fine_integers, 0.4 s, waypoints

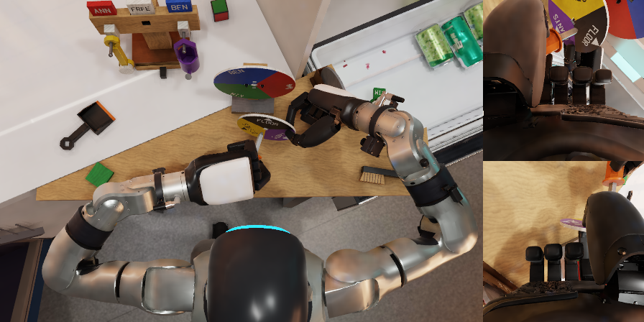R 280 -65 116, -20 95 -23, 91 10 -39, 5, tips -61 91 179, -67 113 184, -56 85 122, -74 95 116, -93 101 109. L 212 8 121, 35 -52 -78, 25 85 -46, 23, tips -24 -74 194, -26 -118 199, -29 -83 134, -49 -87 131, -70 -93 128. Camera 81 27 878, 18 0 -98, -1 -100 0
27986,-6486,11572,-14401,-11632,-6746,470,-6103,9089,17948,-6685,11306,18391,-5585,8520,12191,-7416,9461,11647,-9262,10135,10862,21247,772,12066,2080,26129,-7263,2279,-2438,-7400,19444,-2570,-11796,19947,-2914,-8317,13427,-4909,-8750,13067,-6999,-9299,12828

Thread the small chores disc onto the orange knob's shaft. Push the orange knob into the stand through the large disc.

29411,-6375,13563,-14228,-12139,-7523,0,-6108,9073,17957,-6697,11347,18420,-5584,8521,12190,-7415,9461,11647,-9262,10135,10862,22220,409,12300,1850,26162,-7535,702,-2434,-7392,19449,-2569,-11796,19947,-2914,-8317,13425,-4909,-8750,13066,-6999,-9299,12827
